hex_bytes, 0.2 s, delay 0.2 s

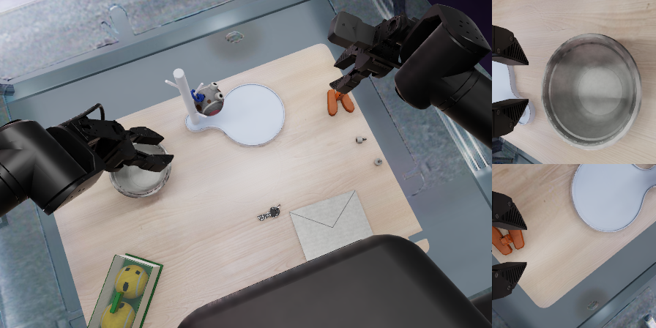R 217 791 418, -27 95 17, 25 -10 96, 43. L -188 800 239, 46 86 22, -51 6 86, 45. Camera 904, 0 97 25, 100 0 0

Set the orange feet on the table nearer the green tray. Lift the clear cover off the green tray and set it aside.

7EC7F08128287AC7849B38757797AD7E7846786963
